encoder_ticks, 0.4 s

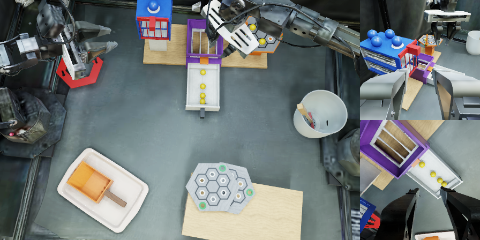R joints -27 18 -14 0 79 107, 202 -42 172, 4 9 -99, -68 -73 -10, 28. L joints 30 -55 61 9 8 -9, 151 214 270, 49 -83 -27, -86 -51 0, 29. Camera -225 24 916, 29 2 -96, 10 -99 1
1745,2251,1888,2050,2948,3260,28,2386,1424,2747,2146,2140,1948,29

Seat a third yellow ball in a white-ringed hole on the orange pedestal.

1786,2316,1895,2048,2926,3309,26,2386,1424,2747,2146,2140,1948,30
